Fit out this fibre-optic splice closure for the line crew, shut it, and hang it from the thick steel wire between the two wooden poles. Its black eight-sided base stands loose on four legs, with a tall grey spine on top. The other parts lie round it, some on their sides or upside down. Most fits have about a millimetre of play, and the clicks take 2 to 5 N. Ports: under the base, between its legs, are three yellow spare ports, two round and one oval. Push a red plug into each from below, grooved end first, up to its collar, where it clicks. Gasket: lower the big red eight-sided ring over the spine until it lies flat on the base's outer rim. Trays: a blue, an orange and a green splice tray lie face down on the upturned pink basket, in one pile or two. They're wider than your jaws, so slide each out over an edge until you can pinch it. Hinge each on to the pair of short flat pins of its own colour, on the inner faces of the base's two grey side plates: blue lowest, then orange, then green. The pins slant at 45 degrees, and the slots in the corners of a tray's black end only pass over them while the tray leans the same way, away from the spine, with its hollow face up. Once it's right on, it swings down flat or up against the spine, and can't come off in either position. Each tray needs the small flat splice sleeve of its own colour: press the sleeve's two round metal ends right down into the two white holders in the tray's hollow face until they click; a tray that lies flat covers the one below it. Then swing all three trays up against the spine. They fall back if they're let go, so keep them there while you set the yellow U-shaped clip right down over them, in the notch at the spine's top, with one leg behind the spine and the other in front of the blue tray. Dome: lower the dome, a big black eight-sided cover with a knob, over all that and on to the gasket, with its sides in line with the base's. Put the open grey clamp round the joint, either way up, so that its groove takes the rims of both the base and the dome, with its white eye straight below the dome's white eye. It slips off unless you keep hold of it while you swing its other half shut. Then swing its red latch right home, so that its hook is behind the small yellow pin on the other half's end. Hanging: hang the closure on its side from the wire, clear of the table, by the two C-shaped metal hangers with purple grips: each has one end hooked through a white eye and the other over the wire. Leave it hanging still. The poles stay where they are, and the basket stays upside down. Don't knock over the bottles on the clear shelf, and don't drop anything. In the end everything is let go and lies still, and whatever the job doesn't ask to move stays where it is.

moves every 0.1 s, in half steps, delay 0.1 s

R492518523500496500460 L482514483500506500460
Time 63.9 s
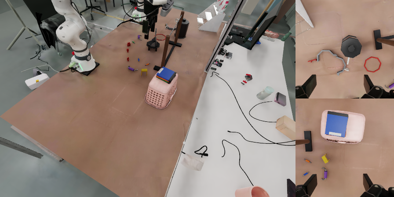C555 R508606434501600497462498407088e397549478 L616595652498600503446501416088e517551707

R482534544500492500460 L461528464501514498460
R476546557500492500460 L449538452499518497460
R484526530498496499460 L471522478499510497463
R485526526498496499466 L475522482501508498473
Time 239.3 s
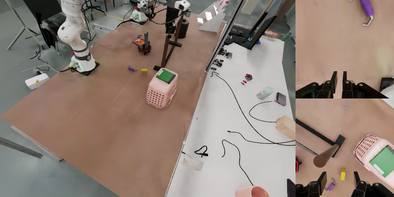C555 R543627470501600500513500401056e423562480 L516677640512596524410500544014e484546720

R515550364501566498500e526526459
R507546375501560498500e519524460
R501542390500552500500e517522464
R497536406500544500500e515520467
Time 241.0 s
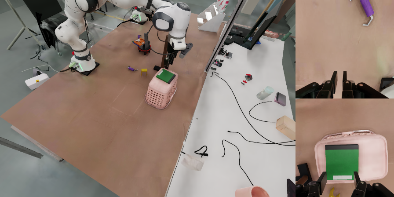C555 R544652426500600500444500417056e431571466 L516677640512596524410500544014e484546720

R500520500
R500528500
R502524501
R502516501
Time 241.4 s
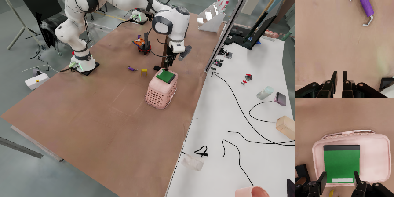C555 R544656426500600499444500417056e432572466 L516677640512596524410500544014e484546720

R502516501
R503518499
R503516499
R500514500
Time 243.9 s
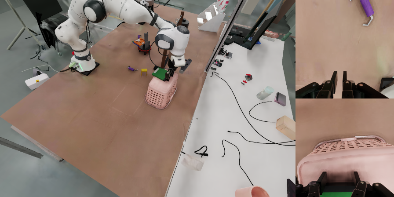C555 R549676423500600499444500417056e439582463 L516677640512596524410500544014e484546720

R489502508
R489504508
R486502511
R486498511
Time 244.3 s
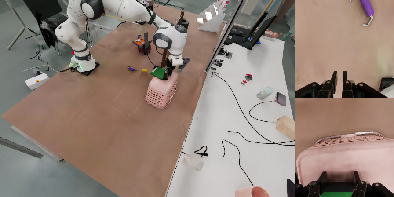C555 R546676424500600499444500417056e437578464 L516677640512596524410500544014e484546720

R489500510
R489502510
R493502506
R496500503
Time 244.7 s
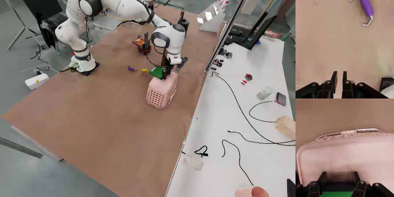C555 R544676426500600499444500417056e435576465 L516677640512596524410500544014e484546720

hold
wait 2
R503472499
R505444498498500499500
R488438521492494503474
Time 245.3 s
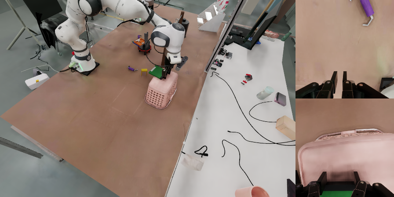C555 R544673426501600499444500417056e434574466 L516677640512596524410500544014e484546720

R470458546487490509474
R461476559484488510477
R462474553483488508487
R459470545483488508500
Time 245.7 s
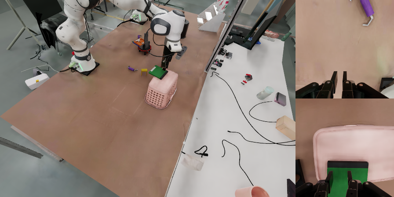C555 R540663435497599491450490414031e429568471 L516677640512596524410500544014e484546720

R458474551483488508500
R478486534489494506500
R475486530490494507500
R469482534488490507500
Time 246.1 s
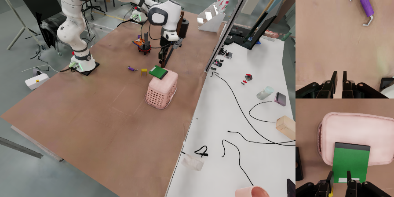C555 R533659444493598481457480412030e423561478 L516677640512596524410500544014e484546720

R460470557483486508500
R472478540489492504500
R474484528489494506500
R472486531485490508500
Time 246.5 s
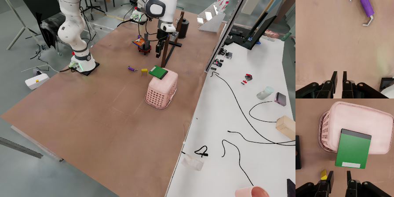C555 R527654453491596472464471411030e417558482 L516677640512596524410500544014e484546720

R464476558479484508500
R460472563474482508500
R457480546470482508500
R477494527480490504500
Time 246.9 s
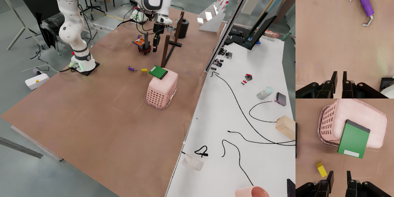C555 R520649464489589457477455414030e413555486 L516677640512596524410500544014e484546720

R483496523481488502500
R482496514474482503500
R477504525466478502500
R481508526465480499500
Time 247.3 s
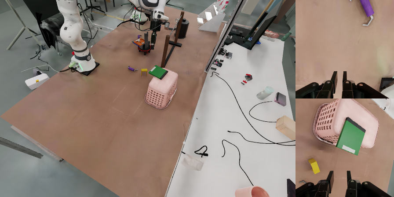C555 R516649469493580441488440421030e410554490 L516677640512596524410500544014e484546720

R492514498468480498500
R500520491468480498500
R503528493467480496500
R506530487468480494500
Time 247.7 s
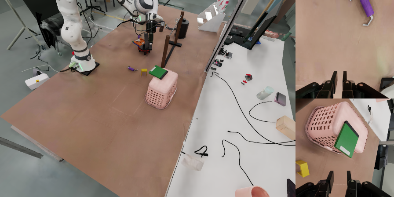C555 R514651470502566425498425434030e409553493 L516677640512596524410500544014e484546720

R510532478468480494500
R513534477468480492500
R515538476468480492500
R515538474468480492500
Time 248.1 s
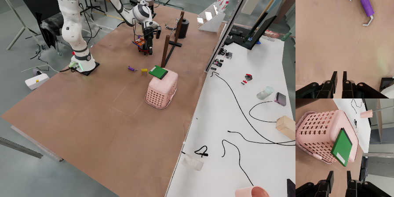C555 R515659467518544412503411455030e414556495 L516677640512596524410500544014e484546720

R515536472467480491500
R517536473467478491500
R515534476470480493500
R514528480476484495500
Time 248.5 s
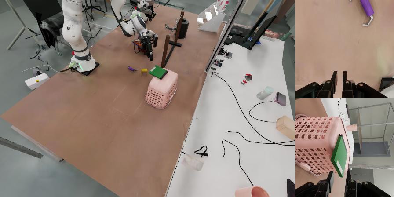C555 R518667461533522408503403478030e421561498 L516677640512596524410500544014e484546720

R511518485480488495500
R509510495489492495500
R504510495491494496500
R508506493490494498500
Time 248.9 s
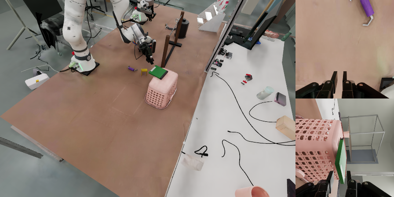C555 R520671458540510409501401489030e427566500 L516677640512596524410500544014e484546720

R507514490487492499500
R505514494488492497500
R507508494491494496500
R507508494490494498500
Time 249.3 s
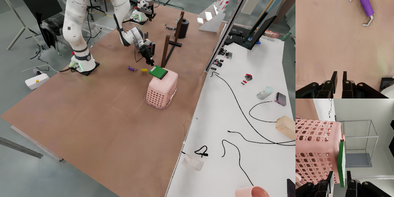C555 R520673457544503410500400497030e430569501 L516677640512596524410500544014e484546720

R507508494492494498500
R504506497
hold
R503496504
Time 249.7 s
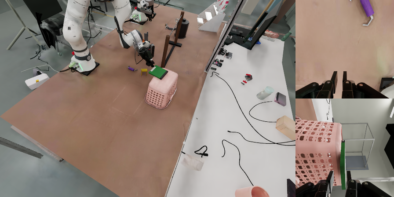C555 R521675456547499412499400501030e432571502 L516677640512596524410500544014e484546720

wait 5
R508498488
R515498474502500501500
R518500466
R517502468
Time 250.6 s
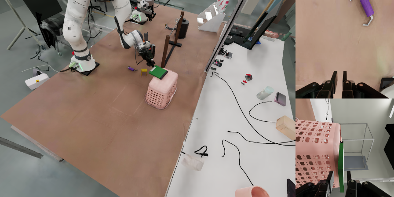C555 R523674453547499412499400501030e432571501 L516677640512596524410500544014e484546720

R514502475
R515504476
R514504480
R509504485
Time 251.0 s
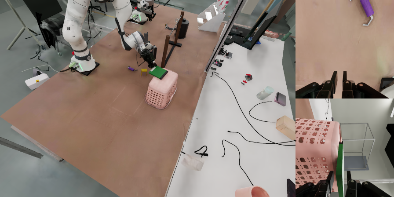C555 R526674447547499412499400500030e433571499 L516677640512596524410500544014e484546720

R504502497502498501470
R502502501502498501470
R500502500500500500473
R499502497500500500483
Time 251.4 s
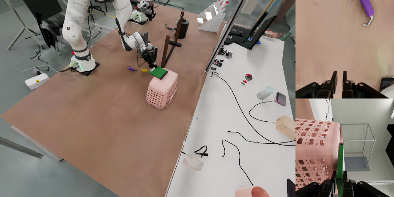C555 R527674446548500412500400500014e433571498 L516677640512596524410500544014e484546720

R498502499500500500488
R500502500500500500488
R500502500500500500488
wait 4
R490476507
R480448515
R467440538490496507490
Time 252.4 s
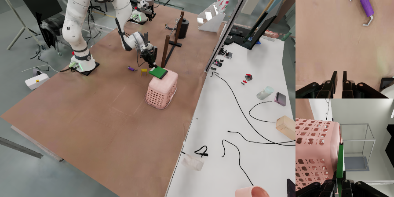C555 R526672447548500412500400500012e432570498 L516677640512596524410500544014e484546720

R461454555482492514490
R466480548482492511490
R472480546482490511490
R471476548480490515490
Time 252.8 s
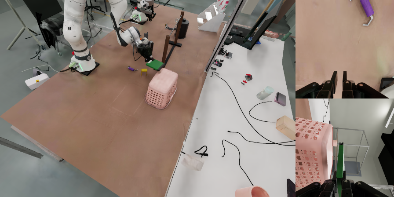C555 R520665457553495415508401511012e425565501 L516677640512596524410500544014e484546720

R473482549482490511490
R471482553481490513490
R472482551477490516490
R474482547482490511490
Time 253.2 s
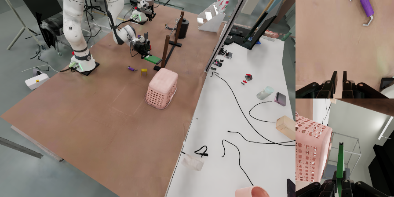C555 R515662467560489421517405526012e422563504 L516677640512596524410500544014e484546720

R470482550482490511490
R471482553477490516490
R473480549481490513490
R470482550481490513490
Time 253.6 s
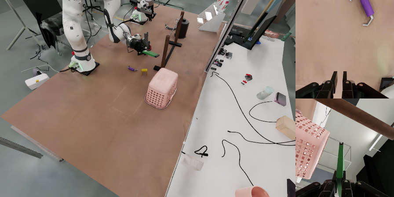C555 R509659478568485428524412541012e418561507 L516677640512596524410500544014e484546720

R473482549477490516490
R475482548482490511490
R470482550482490511490
R470482550477490516490
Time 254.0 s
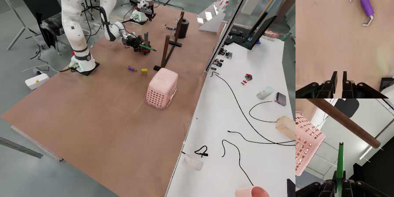C555 R504657488575482436529421555012e413559509 L516677640512596524410500544014e484546720

R473482549482490511490
R471482548482490511490
R472482551477490516490
R474484547482490514490
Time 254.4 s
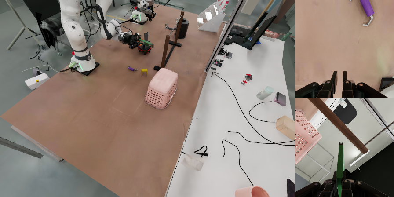C555 R499655499581482444532434568012e408557510 L516677640512596524410500544014e484546720

R472482546482490514490
R475486550477490516490
R478488547482490511490
R475486544481490513490
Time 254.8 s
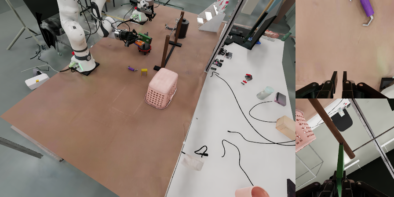C555 R493652510587483454532448579012e401554509 L516677640512596524410500544014e484546720

R475488548476490518490
R478488543483490512490
R476486542483490512490
R477492549476488518490
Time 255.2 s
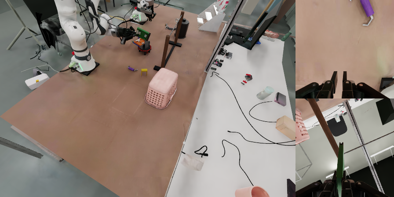C555 R489651519592486463530463588012e394551507 L516677640512596524410500544014e484546720

R481490542483490512490
R479486536483490512490
R482496544474488519490
R474490565472484522490
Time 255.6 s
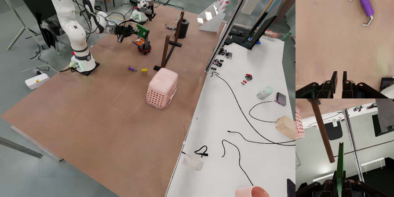C555 R485650529596492472526481595012e388549504 L516677640512596524410500544014e484546720

R473486558473486520490
R477496553472486522490
R480496552472484522490
R483496550473484520490
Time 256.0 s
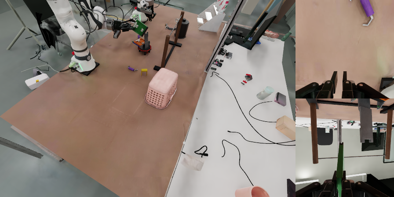C555 R480649542599504484516505599012e378547497 L516677640512596524410500544014e484546720

R485500546471484520490
R490506544470486521490
R492504545472486522490
R497506540472486522490
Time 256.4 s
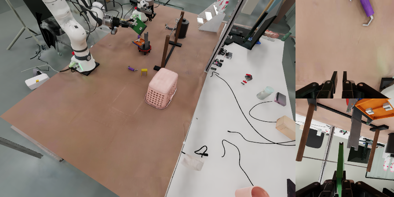C555 R477651552598517494501528596012e373546492 L516677640512596524410500544014e484546720

R496510536472486522490
R502514529472488522490
R504514530472488522490
R506518525470488521490
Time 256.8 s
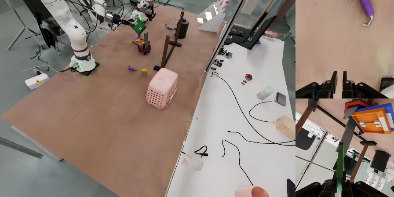C555 R477654559595531499486547587012e372546491 L516677640512596524410500544014e484546720

R508524521469488523490
R514526518469490523490
R517526517472490522490
R518530513470488521490
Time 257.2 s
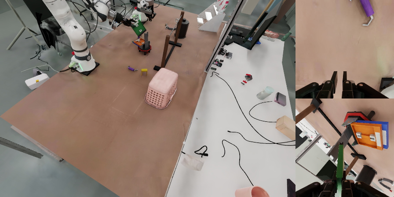C555 R478658563590544499471560575012e375546492 L516677640512596524410500544014e484546720

R516532512469488523490
R523534508469490523490
R523534508473490520490
R515524505483494512490
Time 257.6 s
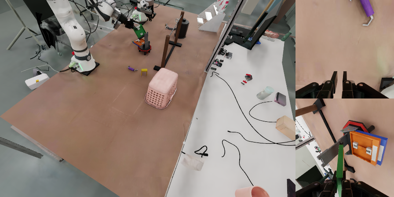C555 R482666565581559494454570555012e382547497 L516677640512596524410500544014e484546720

R512516497495498506490
R508512493
R511516490496500503490
R511514494
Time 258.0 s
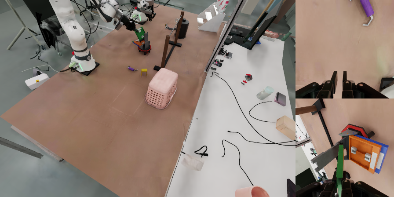C555 R485671564578562492449570550012e387548499 L516677640512596524410500544014e484546720

R510506498
R509506495500498500490
R510508493
R509510495499498502490
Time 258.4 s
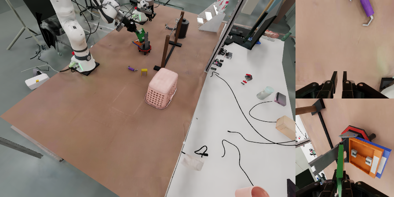C555 R487673563578562492448571549012e389549500 L516677640512596524410500544014e484546720

R505506498
hold
hold
hold
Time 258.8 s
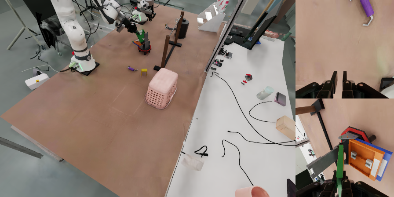C555 R487674562577563492448570548012e390549501 L516677640512596524410500544014e484546720

hold
R504504495
R508510488500502500490
R505510489
R505510494
R506508496
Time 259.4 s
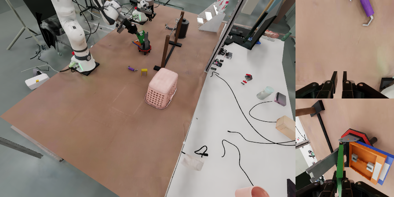C555 R488676561577563491448571548012e392549501 L516677640512596524410500544014e484546720

R507510494
R509510495
R507508494
R507510494
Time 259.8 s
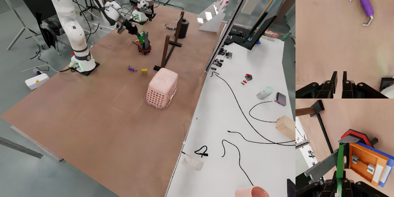C555 R489677560577563491448571548012e393550502 L516677640512596524410500544014e484546720

R507510494
R505506498
hold
hold
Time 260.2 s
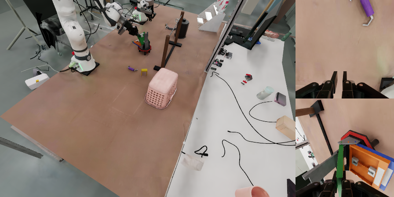C555 R490678559577563491448571548012e394550502 L516677640512596524410500544014e484546720

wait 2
R496506503492500489490
R492512507484500482490
R487518509481502475490
R488518512482502478490
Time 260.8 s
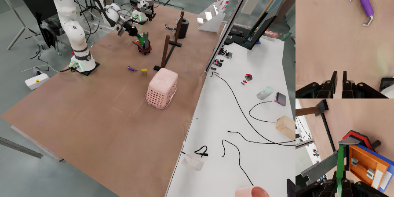C555 R490680560582555487454578543012e396551506 L516677640512596524410500544014e484546720

R494516508482500481490
R494516508481500480490
R492518507482500478490
R492518507482502478490
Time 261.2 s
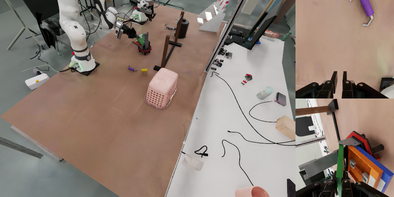C555 R488684561589541480466589531012e401556515 L516677640512596524410500544014e484546720

R495516506482500481490
R498512504485500484490
R496510503489500486490
R496510503489502486490
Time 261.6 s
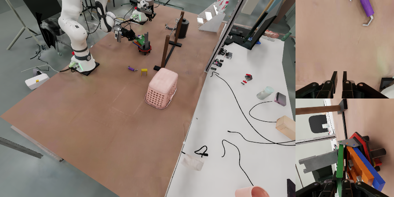C555 R487687562594527476478595520012e406563525 L516677640512596524410500544014e484546720

R496512503489502486490
R497512501487502485490
R497508501491500491490
R498502499497500496514
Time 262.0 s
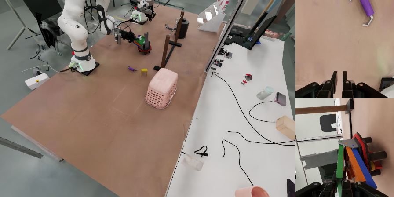C555 R487690563595515474487598513012e409569531 L516677640512596524410500544014e484546720

R498498499502500501506
R498498499499500502506
hold
hold
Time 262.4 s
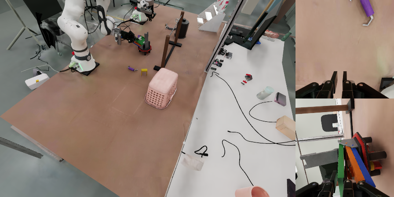C555 R487690563596515474488599512018e409570533 L516677640512596524410500544014e484546720

hold
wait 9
R477496507
R452492513
R437482512504504497500
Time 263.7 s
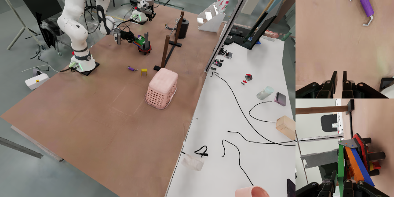C555 R484690564595516474487598512018e408569532 L516677640512596524410500544014e484546720

R442478506507508494500
R476472491516518494540
R499468479522526490540
R512464475524530491540
